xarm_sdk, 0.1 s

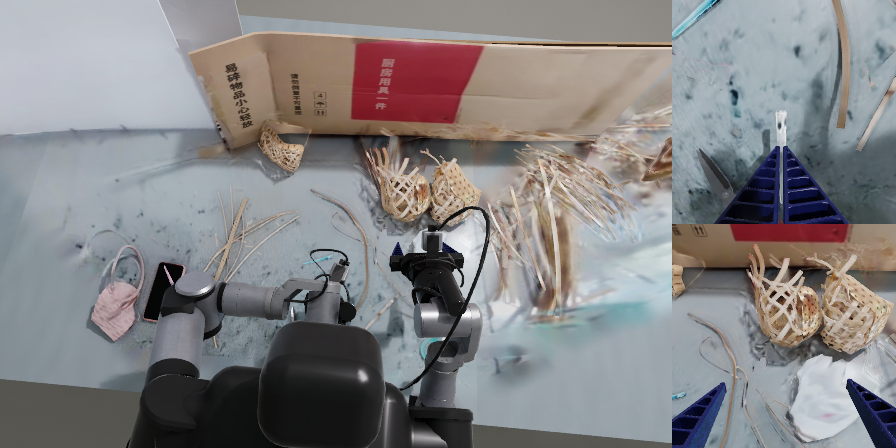R 438 -221 218, 80 12 -59, 14 -99 -1, 103. L 291 -18 72, 25 -6 -97, -26 -96 -1, 5. Camera 42 -37 1324, 36 2 -93, 9 -100 1
right.set_servo_cartesian([437.9, -221.2, 217.7, -178.7, -54.0, 7.2])
right.set_gripper_position(850)
left.set_servo_cartesian([290.6, -17.9, 72.1, -179.6, -15.1, -15.4])
left.set_gripper_position(42)

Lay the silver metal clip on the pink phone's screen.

left.set_servo_cartesian([287.4, 14.1, 76.6, -180.2, -14.6, -12.0])
left.set_gripper_position(0)
